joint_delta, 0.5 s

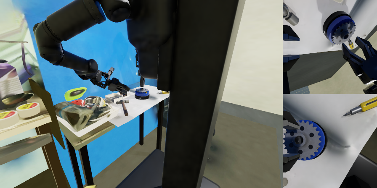R joints 60 -154 -15 -130 44 -8 26, 241 -209 110, 0 0 -100, -54 84 0, 51. L joints -62 38 -100 -98 72 36 -40, 228 -22 107, -52 -69 -50, -71 2 71, 29. Camera -402 537 393, 62 -70 -35, -75 -66 0

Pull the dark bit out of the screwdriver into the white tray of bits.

R394517502450466451491501 L500500500500500500500501
